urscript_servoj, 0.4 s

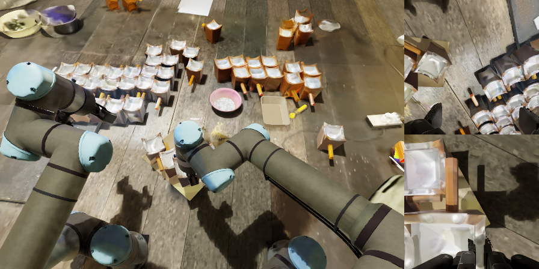R joints 131 -97 115 -112 -91 -70, 248 78 202, 6 2 -100, -93 -36 -6, 11. L joints 74 -127 112 -105 -84 18, 372 368 415, 49 -2 -87, 45 86 23, 87. Camera -101 21 1009, 55 2 -83, 5 -100 1
servoj([2.2802, -1.6946, 2.0078, -1.9604, -1.5936, -1.2223]) # right
rq_move(224) # right
servoj([1.2993, -2.2119, 1.9629, -1.8315, -1.4706, 0.3089]) # left
rq_move(1) # left

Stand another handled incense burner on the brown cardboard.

servoj([2.2799, -1.6718, 2.0527, -2.0268, -1.5937, -1.2226]) # right
rq_move(255) # right
rq_move(0) # left
